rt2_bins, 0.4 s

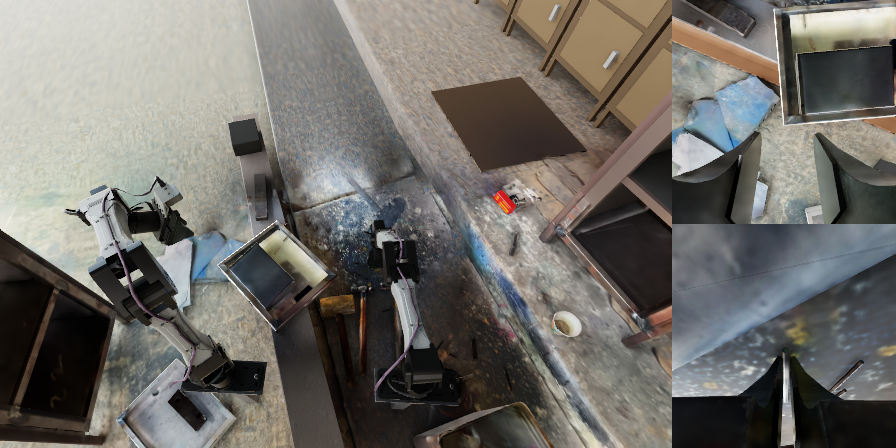R 501 -174 80, 3 -11 -99, -97 23 -5, 5. L 349 392 558, 54 -61 -58, -74 -67 1, 42. Camera -157 -48 1362, 56 2 -83, 5 -100 0

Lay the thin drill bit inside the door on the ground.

0 133 128 154 127 128 128 255 128 128 128 128 128 128 131
